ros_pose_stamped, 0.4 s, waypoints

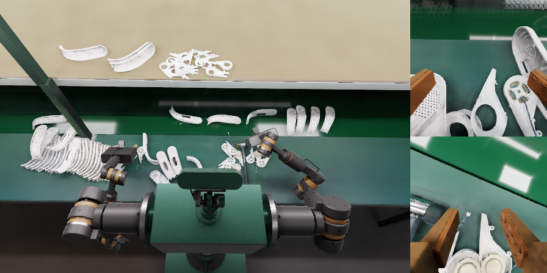R 491 -256 66, 47 4 -88, 36 -92 15, 32. L 425 423 75, 78 -2 -62, -1 -100 2, 72. Camera -169 13 1187, 51 0 -86, 1 -100 1
right_pose: {position: {x: 0.4912, y: -0.2561, z: 0.0660}, orientation: {x: 0.949, y: 0.197, z: 0.243, w: 0.029}}
right_gripper: {position: 0.0318}
left_pose: {position: {x: 0.4247, y: 0.4227, z: 0.0750}, orientation: {x: 0.901, y: 0.002, z: 0.434, w: 0.010}}
left_gripper: {position: 0.0719}

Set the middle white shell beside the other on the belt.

right_pose: {position: {x: 0.5641, y: -0.3538, z: 0.0642}, orientation: {x: 0.963, y: 0.075, z: 0.243, w: 0.094}}
right_gripper: {position: 0.0198}
